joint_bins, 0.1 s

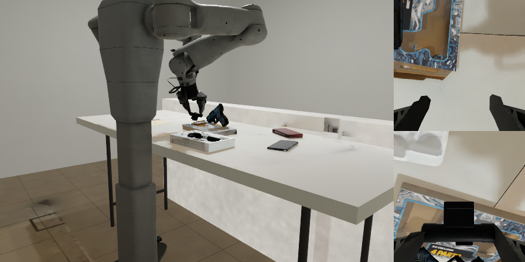R joints 1 -65 -27 -127 -43 14 69, 327 22 111, 47 17 -87, -21 98 7, 63. L joints -31 -60 50 -68 -52 13 -83, 458 204 251, -22 -13 -97, -97 11 21, 57. Camera -651 -938 282, 71 69 -18, 70 -72 0

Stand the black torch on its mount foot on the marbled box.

124 112 118 139 100 145 134 70 128 128 128 128 128 128 128 181
